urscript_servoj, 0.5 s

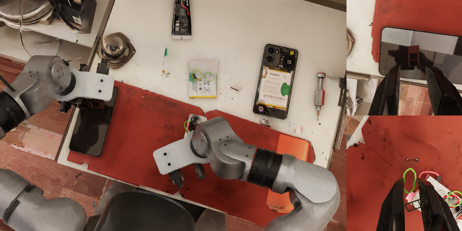R joints -84 -42 80 -24 19 44 61, 191 -14 40, -17 19 -97, 77 64 -1, 13. L joints -76 90 -80 -11 -34 28 -59, 246 213 55, 4 -27 -96, -98 -19 1, 26. Camera 101 -11 932, 18 6 -98, 30 -95 0
servoj([-1.4630, -0.7382, 1.4034, -0.4214, 0.3292, 0.7640, 1.0684]) # right
rq_move(214) # right
servoj([-1.3304, 1.5734, -1.4040, -0.1993, -0.5925, 0.4891, -1.0217]) # left
rq_move(175) # left

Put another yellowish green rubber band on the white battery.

servoj([-1.4722, -0.7453, 1.3905, -0.4180, 0.3436, 0.7424, 1.0886]) # right
